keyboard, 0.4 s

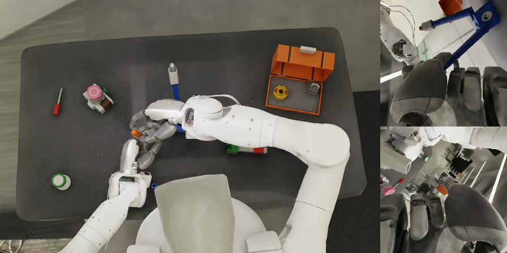R -152 1271 293, -64 58 -51, 54 -13 -83, 14, tips -45 -86 192, -42 -104 191, -23 -77 97, -4 -81 91, 15 -88 82. L -105 1413 333, 80 9 59, -59 2 80, 15, tips -41 85 194, -40 108 193, -21 75 100, -1 76 94, 18 83 84. Camera 1538, 0 97 24, 100 0 0

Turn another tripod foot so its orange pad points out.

R> a1 f7 i5 q1 l2 x14 L> x15
